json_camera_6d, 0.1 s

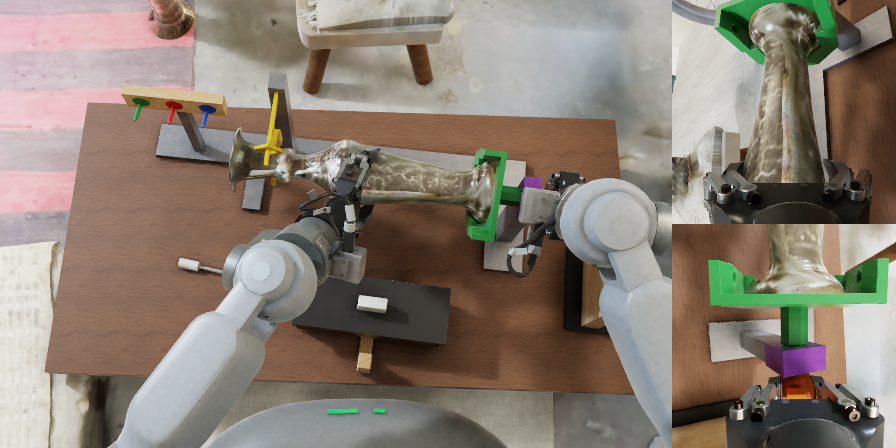R 310 -35 1043, 7 -11 99, 12 -99 -12, 28. L 57 -70 1053, 43 -47 77, -5 84 54, 86. Camera 1289, 0 -31 -95
{"right": {"position": [0.310, -0.035, 1.043], "rotation": [-0.991, -0.124, 0.054, 0.117, -0.986, -0.122], "gripper": 0.028}, "left": {"position": [0.057, -0.070, 1.053], "rotation": [0.900, 0.274, -0.340, -0.053, 0.841, 0.539], "gripper": 0.086}}

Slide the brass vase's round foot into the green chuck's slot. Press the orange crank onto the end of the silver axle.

{"right": {"position": [0.310, -0.035, 1.043], "rotation": [-0.991, -0.124, 0.053, 0.116, -0.986, -0.121], "gripper": 0.043}, "left": {"position": [0.063, -0.067, 1.053], "rotation": [0.898, 0.271, -0.346, -0.052, 0.847, 0.530], "gripper": 0.097}}
